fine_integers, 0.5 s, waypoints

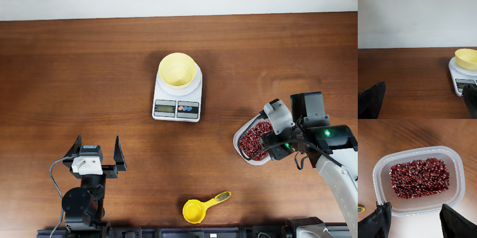R 253 -205 138, 29 15 -95, 47 -89 0, 50. L 244 245 185, 99 1 -13, 1 -100 0, 95. Camera 41 31 905, 34 2 -94, -1 -100 -2
25254,-20542,13833,-29358,-7242,-4893,5035,24379,24548,18513,-23553,-27,-20697,9460

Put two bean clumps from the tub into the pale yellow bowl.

27423,-19819,10679,-29574,-10551,344,5034,24380,24548,18516,-23552,-27,-20698,9460
